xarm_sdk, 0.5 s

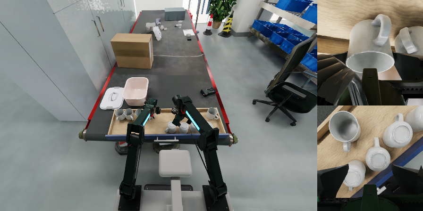R 461 -104 169, 19 -16 -97, -67 -75 -1, 88. L 579 152 81, 52 12 -85, -23 97 0, 78. Camera -66 53 959, 64 3 -77, 1 -100 -3
right.set_servo_cartesian([461.2, -104.2, 168.9, -179.7, -14.5, -41.8])
right.set_gripper_position(848)
left.set_servo_cartesian([579.4, 152.3, 81.5, -179.7, 32.0, -166.6])
left.set_gripper_position(749)

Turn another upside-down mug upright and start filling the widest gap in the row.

right.set_servo_cartesian([460.4, -104.9, 169.4, -179.9, -14.6, -42.0])
right.set_gripper_position(849)
left.set_servo_cartesian([578.0, 153.3, 77.5, -180.4, 31.7, -167.0])
left.set_gripper_position(355)
